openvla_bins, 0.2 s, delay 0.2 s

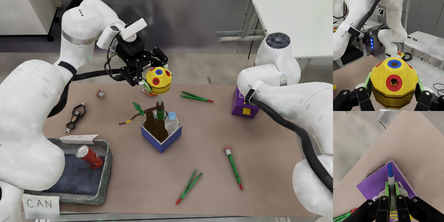R 388 -98 1030, 17 33 93, 73 59 -34, 10. L -18 -83 699, 66 73 -20, -74 57 -37, 73. Camera 952, 0 -51 -86

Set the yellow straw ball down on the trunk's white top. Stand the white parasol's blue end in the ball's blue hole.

128 128 128 128 128 128 0 127 126 132 126 130 128 94
